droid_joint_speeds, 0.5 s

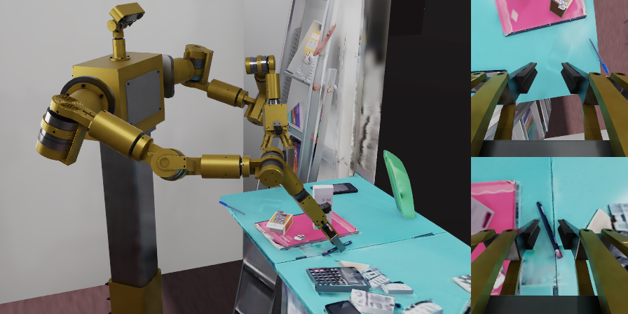R joints -25 77 67 -28 40 59 -27, 752 -139 23, 47 35 -81, 61 -79 0, 34. L joints 14 76 -40 -91 -66 108 -19, 475 164 129, 17 -30 -94, -86 -51 0, 46. Camera 983 -1676 860, -32 88 -34, 94 34 0

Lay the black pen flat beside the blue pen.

[-0.02, 0.00, 0.00, 0.00, 0.00, -0.01, 0.00, 0.84, 0.00, 0.00, 0.00, 0.00, 0.00, 0.00, 0.00, 0.50]
